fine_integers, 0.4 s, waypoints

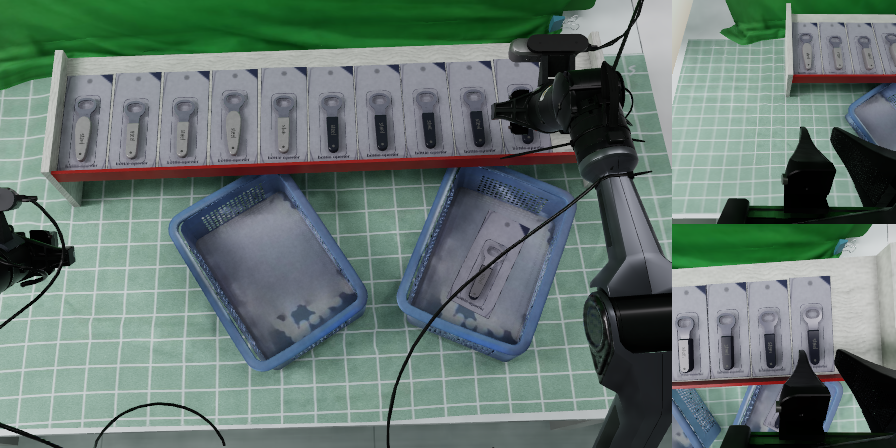R 508 -275 165, 38 -1 -92, -1 -100 1, 39. L 321 387 198, 55 -1 -83, 0 -100 1, 33. Camera 28 11 1024, 35 -1 -94, -2 -100 0
50756,-27503,16508,30688,-85,6066,3928,32066,38716,19758,30010,52,9066,3348

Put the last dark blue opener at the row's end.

37457,-23498,15424,29924,-4474,5453,3970,32049,38714,19752,30015,49,9071,3394
